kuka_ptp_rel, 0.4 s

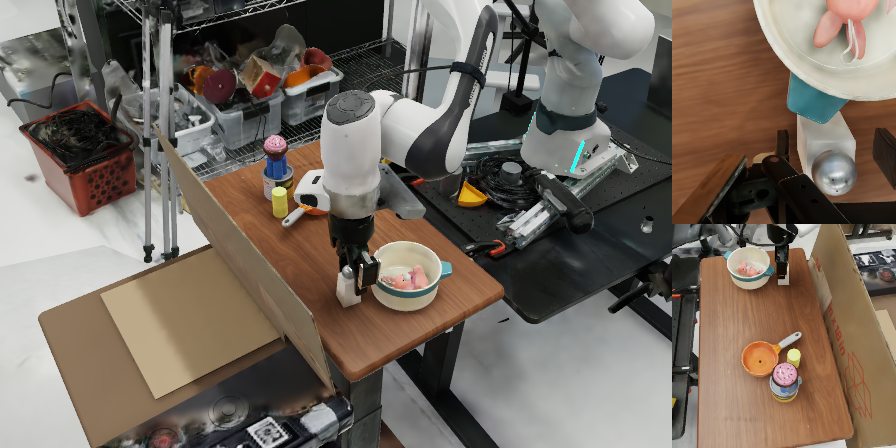R joints 1 34 14 -107 -10 138 24, 614 150 51, -3 2 -100, 7 100 2, 58. Camera 1020 811 854, -37 -66 -66, -88 48 1

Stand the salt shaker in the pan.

PTP_REL {A1 0.36, A2 -0.04, A3 -0.32, A4 0.04, A5 0.01, A6 -0.09, A7 0.08}
GRIP(17.9)
